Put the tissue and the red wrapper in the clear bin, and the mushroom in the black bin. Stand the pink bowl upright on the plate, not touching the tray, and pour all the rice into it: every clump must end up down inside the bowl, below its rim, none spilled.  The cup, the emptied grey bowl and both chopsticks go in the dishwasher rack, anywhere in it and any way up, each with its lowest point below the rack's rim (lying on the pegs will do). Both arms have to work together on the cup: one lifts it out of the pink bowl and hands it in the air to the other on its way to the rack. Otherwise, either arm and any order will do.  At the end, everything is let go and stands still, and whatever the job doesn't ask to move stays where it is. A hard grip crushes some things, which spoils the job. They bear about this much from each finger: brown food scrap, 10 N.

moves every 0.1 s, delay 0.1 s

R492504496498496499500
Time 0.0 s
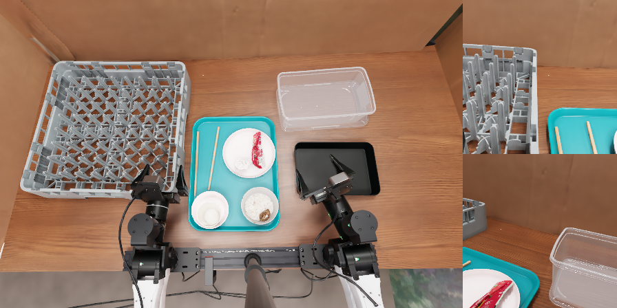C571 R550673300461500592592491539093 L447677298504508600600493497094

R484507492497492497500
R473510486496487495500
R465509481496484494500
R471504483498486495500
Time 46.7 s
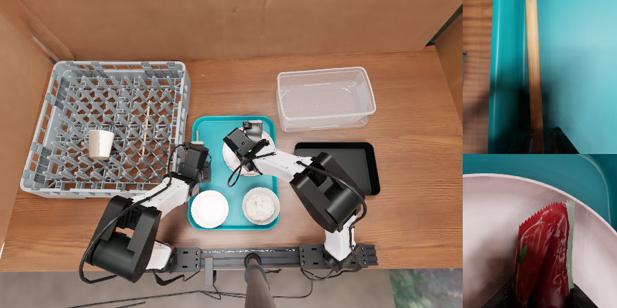C571 R516724332514583553599484499030 L464723313496588548600503502012

R512518487494500496480 L486532471485501506500
R512518487494500496480 L486532470485501506500
R512518487494500496490 L487532471486501506500
R512518487494500496490 L487531471486500506493
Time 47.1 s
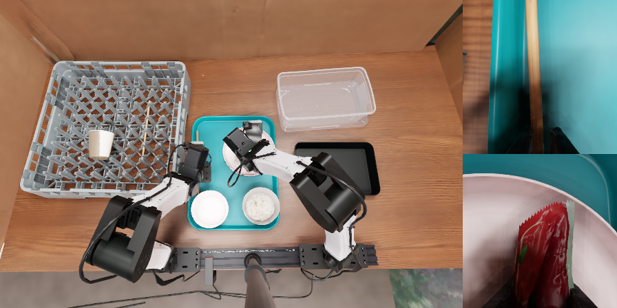C571 R516724332514583553599484499030 L464723313496588548600503502012

R512517487494499496490 L486532471486501506493
R512517487495499496490 L484531471486500507500
R512517487494499496490 L484532471486500507500
R511517487494499497490 L484531471486500507500
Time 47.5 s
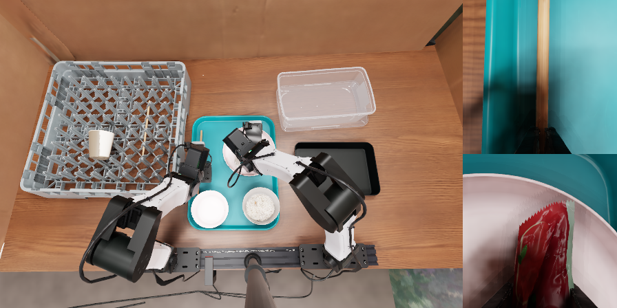C571 R516724332514583554599484499030 L465723313497588548600502501006

R510517487493499497490 L484531471486500507500
R510517486493499497490 L485522477486500507500
R510517486493499497490 L486514482486500507500
R509504487494499497490 L488500491486500507500
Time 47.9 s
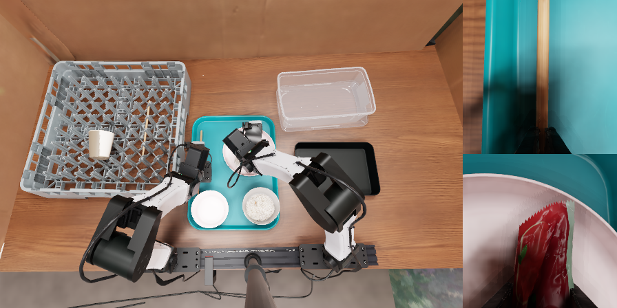C571 R516724332515583554599483499030 L465723312497588547600503501006

R509491487494499497490 L490486500488500506500
R508477487494499498490 L496470512494500503500
R502464492497499500490 L502456525
R493447495500499504490 L504445524504501499500
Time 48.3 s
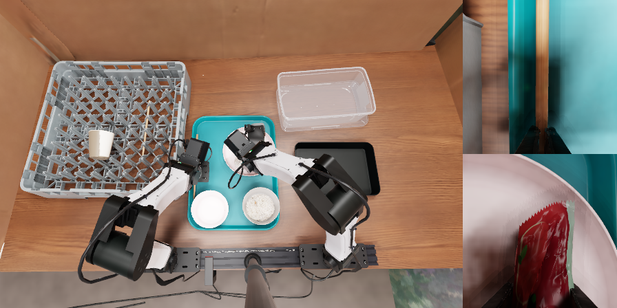C571 R519723328520585549597477500030 L461721309490594532599510501006

R486432497504500507490 L503440517504501499500
R478420498507500510490 L502445510504501499500
R475417497509500511490 L502450508504501499500
R479429497508500510490 L502461506504501499500
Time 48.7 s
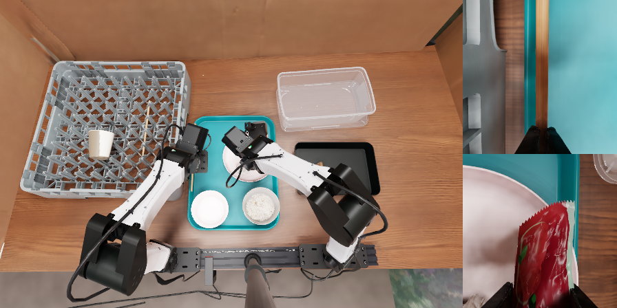C571 R520709322524587543596473502030 L462704312490594532599510501006

R484442498508501509490 L502468507504501499500
R488459501507501508490 L502478507503501499500
R491469504506501507490 L502485507
R493474505506500506490 L502490506
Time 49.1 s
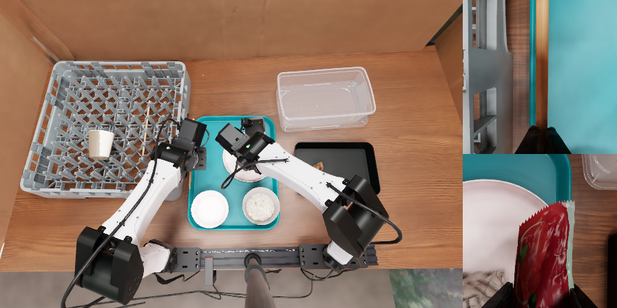C571 R517698320522587545597475502030 L462697312490594533599510501006

R493475506506500506490 L502491505
R493476505506500506490 L502491505
R494476505506500506490 L502491505
R494476506506500506490 L502491505
R494476505506500506490 L502491505
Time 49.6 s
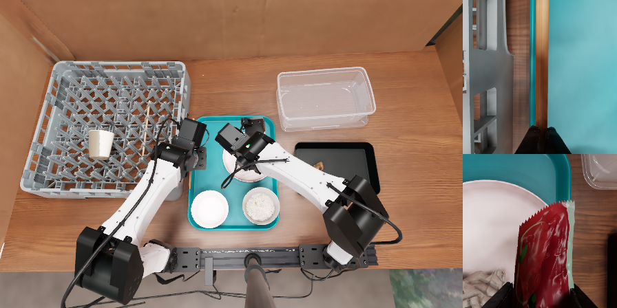C571 R517698320522587545597475501030 L462696312490594534600510501006

R493475505506500506490 L502492505
R494476505506500506490 L501495503
R494475506506500506490 L500497501
R493476505506500506490 L500498501
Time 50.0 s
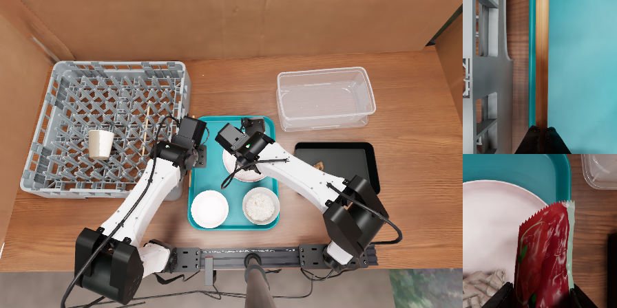C571 R517698320522587545597475501030 L463694313491593535600509501006

R494476505506500506490
R494476506506500506490 L500498501
R494476505506500506490
R493475505506500506490
R493475505506500506490
R493476505506500506490
R494476506506500506490
R494476506506500506490
R493475505506500506490
R493476505506500506490
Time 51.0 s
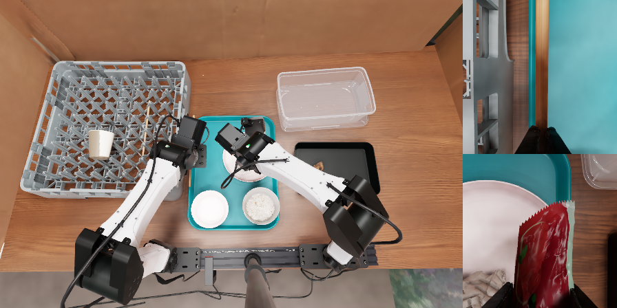C571 R517698320522587545597475501030 L463694313491593535600510500006

R493476506506500506490
R494476506506499506490
R494476505506499506490
R504468513505503507490 L490496510499499499500
R515461522505506508490 L480492519499500498500
R512461521506506508490 L482495519
R517461524506507509490 L483502518497503499500
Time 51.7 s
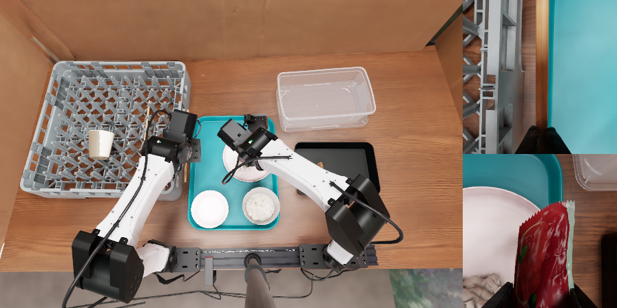C571 R520695322523587544597476497030 L458690318491592537600508503006

R520461525505507509490 L481507519495503499500
R525459529505508509490 L475505525495503498500
R519463524505506508490 L482506519495503499500
R519467523505505508490 L484508519496504498500
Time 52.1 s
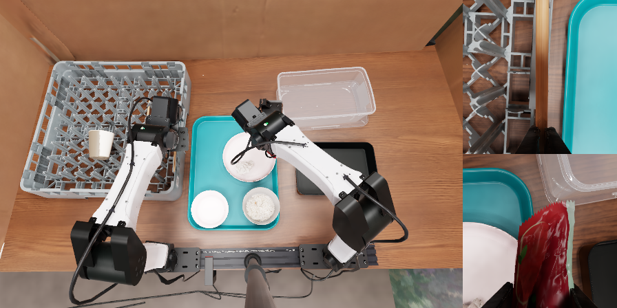C571 R527691328524587542597479487030 L450689324492593536600507504006

R522470524505505508490 L482510522496504498500
R528471529505507508490 L475511526496503497500
R521474523505505507490 L482512519495503498500
R520478523504505506490 L484512518495504498500
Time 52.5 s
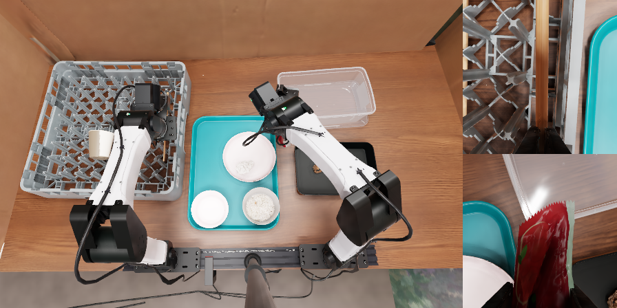C571 R537686337524588541596484477030 L441688333493594535600506504006

R523484525504505506490 L482511522496504497500
R529485530504507507490 L476512527497503497500
R522488524504505505490 L482513519496503497500
R520487525504505506490 L489518514494503497500
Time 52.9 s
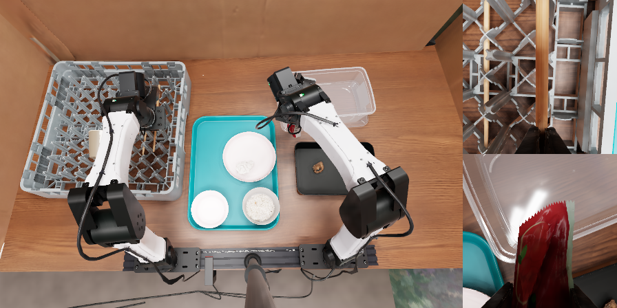C571 R547684343525588540594488468030 L433689340495594533600505503006

R523487528505505506490 L492520512493503497500
R528487533505507507490 L490524514492502497500
R523487526505505505490 L493522509493502498500
R521487526505505505490 L497526506491502498500
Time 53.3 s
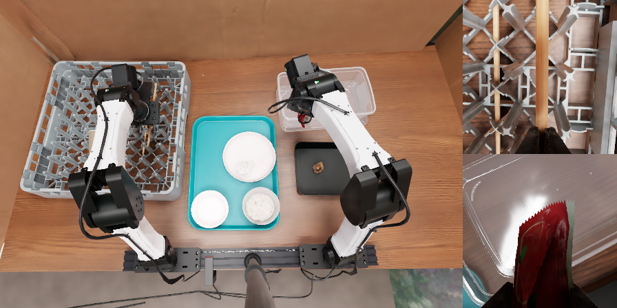C571 R556684350526589539591491459030 L428691344497596529600503501006

R524486528505505505490 L501528502489501498500
R529487533505507506490 L501533502488501499500
R525488524504505505490 L502530500490501499500
R524489523504505505490 L502529500490501499500
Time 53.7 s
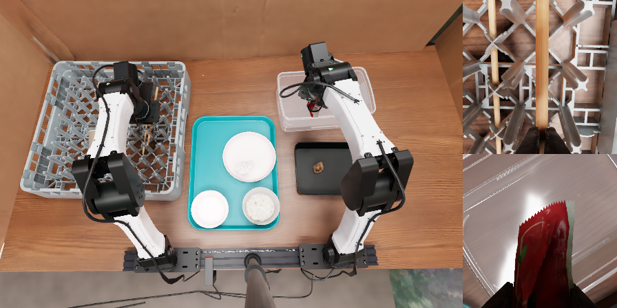C571 R563684358526589538588495452030 L428696345498598521600502500006

R525487525505505505490 L502528499490500500500
R530487531505507505490 L502531500489500500500
R525488523504506504490 L502528498490500500500
R524492524504506505490 L503526499491500501500
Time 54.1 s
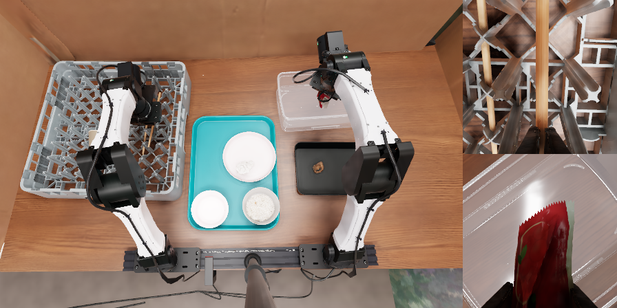C571 R573684366527589537583498444030 L427702346499599512600501500006

R525493526505506505490 L503524499492500501500
R530495531505508506490 L502525499491500501500
R524495521504506505490 L502523498492500501500
R513508514503504504490 L503522497493500501500
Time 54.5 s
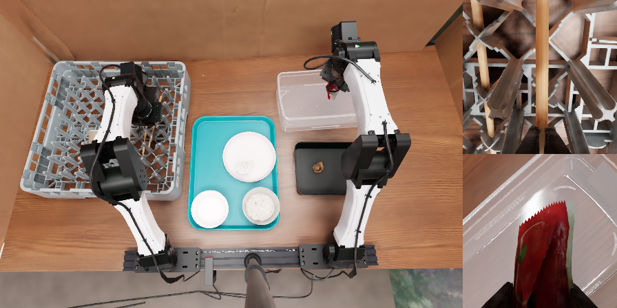C571 R582686373527590535578500438030 L427706346499600506600501500006

R504517508502502503490 L503520497494500501500
R503528507501501503490 L503519498494500501500
R502527501498501503490 L503519498494500500500
R500532499497500503490 L504518497495500500508
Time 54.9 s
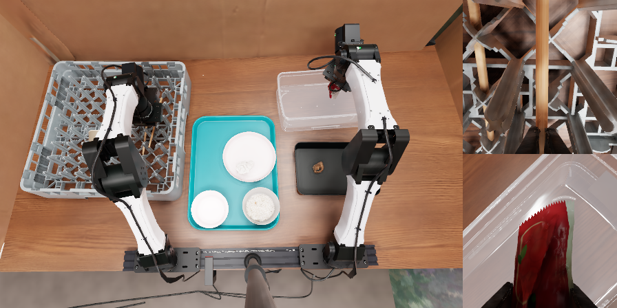C571 R585693376527590535576502436030 L427707346499600504600501500006

R500533501498500503490 L504516497495500500508
R500536500498500503490 L504515497495500501505
R501540499497500503490 L504515497496500501500
R501542499497500502490 L504516497496500501500
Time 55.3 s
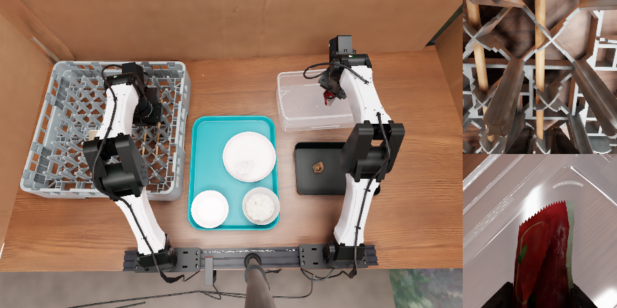C571 R585705376526591532577500436030 L426708346499600503600501500013

R501528500498500502490 L504516496495500500500
R501523499498500502490 L505508495495500500500
R501520501499500502490 L504499496496500500500
R501518502 L504486498497500500500
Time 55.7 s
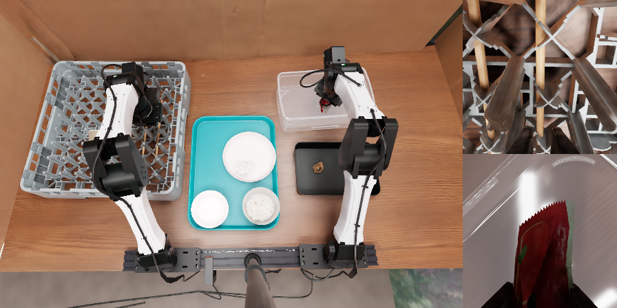C571 R584716375526593528577498436030 L426707346499600502600501500013

R501518500 L504476500
R501511500500500502533 L506469500
R501503501500500502533 L507468498500501501500
R501499502501500502523 L515479486501505501518
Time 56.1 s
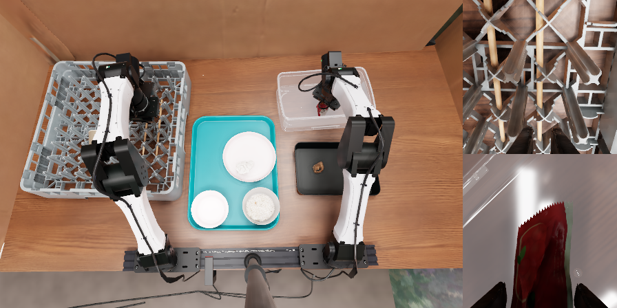C571 R584721375526593526577497436039 L426698345499600500600501500013

R501498503 L523488476503508501518
R501482503 L529493465503511501509
R501467503 L530497463503512501500
R501465507504500502500 L521502472501509501500
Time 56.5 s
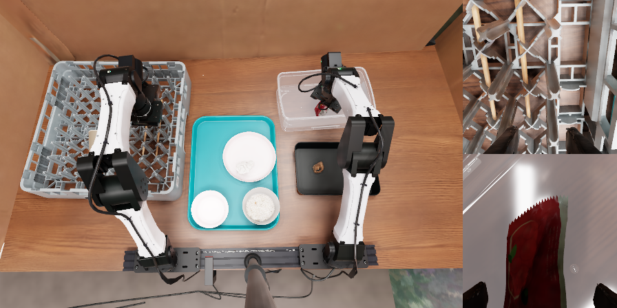C571 R584722373526594523577495436062 L433690337498600505600502493031

R501453514508500502500 L517506475500508501500
R501446511508500502500 L516509476500508501500
R502434513511500501500 L519508472500509501500
R502442514511500501500 L516505479500507501500
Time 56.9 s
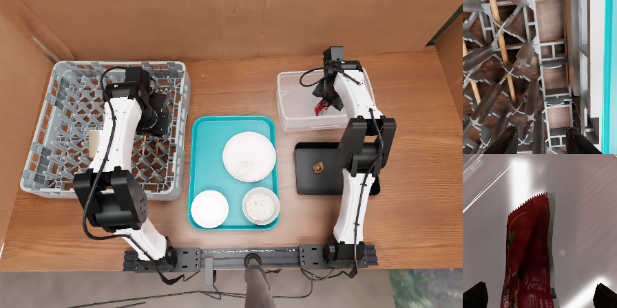C571 R584715372525594521577493436062 L438690330499600508599502485031

R501436512512500501500 L515505480500506501500
R501428511514500501500 L516507477500507501500
R501420511515500501500 L519508472500508501500
R501428511515500501500 L514506480500506501500
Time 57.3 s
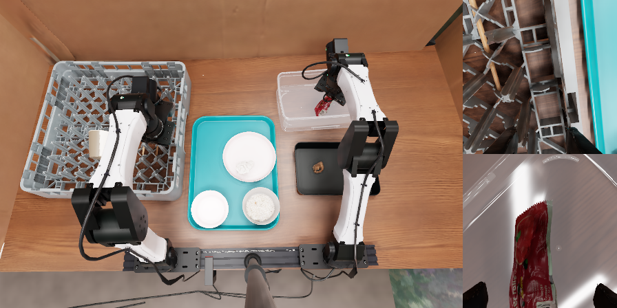C571 R584707373526594522577494436062 L443689323499599510598503479031

R501441511514500501500 L508506488500504501500
R491450498511498502524 L510509484500505501500
R481451487510496503524 L516511475500507502500
R477449481510495504512 L519508471500508502500
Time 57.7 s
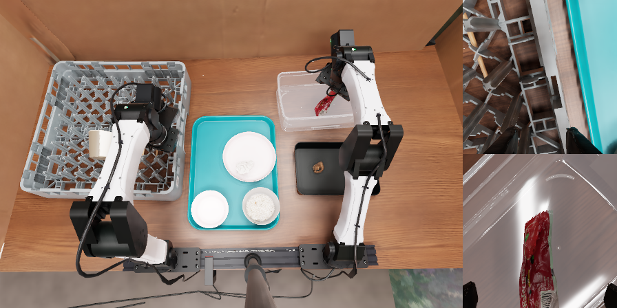C571 R584699374526593527577497436074 L445689320499599513597504476031

R468453479510493505500 L518506473501508502500
R463463476508492506500 L517508473501508502500
R462474472505492506500 L517510472500508502500
R473477482505494505500 L512510479499506502500
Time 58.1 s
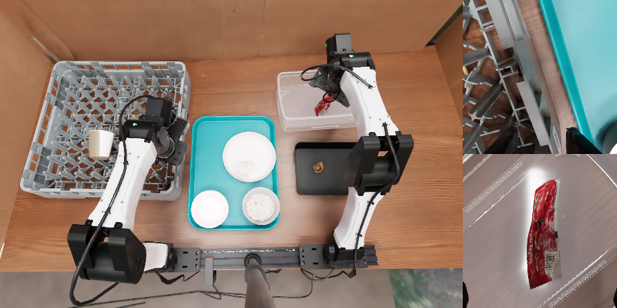C571 R576692365521593531581501441086 L452689311500599516594506467031

R473476482506495505500 L511510480500505502500
R471476479507494506500 L513512477500506502500
R465475473506493507500 L516512471500507502500
R472473482507495506500 L511510479500505501500
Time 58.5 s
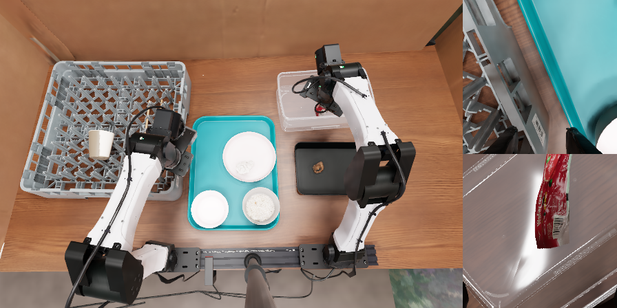C571 R567693357517594530584502446086 L456689304501598518591507460031

R473475482507495506500 L510511480500504502500
R471478479506494506500 L512513478500504502500
R465479472505493507500 L515515472500505502500
R472477482506495506500 L510512480500503501500
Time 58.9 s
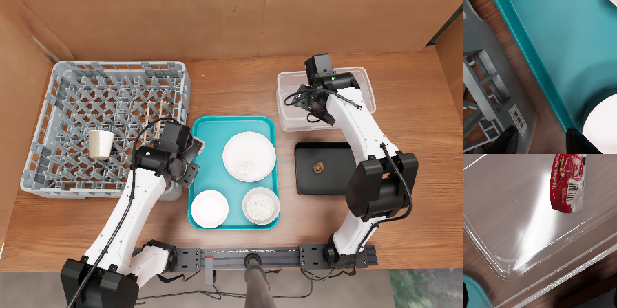C571 R560692350513594531586504450086 L460689299501598521588508454031

R473478481506495507500 L509513480500502502500
R472482478506495507500 L511515478500503502500
R466484472505493507500 L514516472500505502500
R473481481505495506500 L509513480500502502500
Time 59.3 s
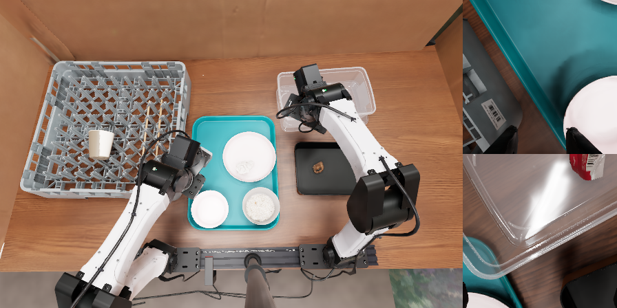C571 R550691341508595532590507456086 L465690292503597524584510447031

R474484481505495507500 L508514481500502502500
R472488478505495507500 L509516479500502503500
R466491471505493508500 L512518474500504503500
R474488480505495507500 L507515481
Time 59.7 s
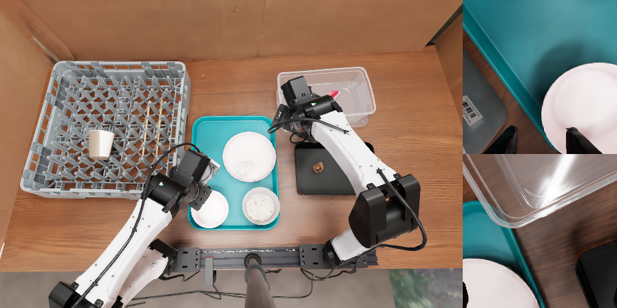C571 R542692334503595532592510462086 L470692286505596526581512442031

R476490480505495507500 L506515481500501503500
R473494479505495508500 L508516479501502503500
R467499472505493508500 L511517475501503503500
R476494481504495507500 L506515483
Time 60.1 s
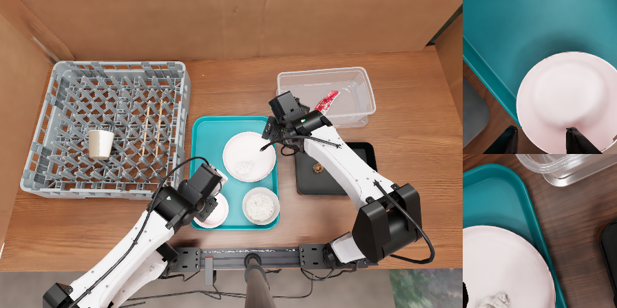C571 R534695327498594533594513468086 L475693279506596528576513437031

R477495481504496507500 L505515484501500503500
R475498480505496508500 L506516481501501503500
R469502473505494508500 L508517477502503503500
R478497481504496507500 L504514484501500503500
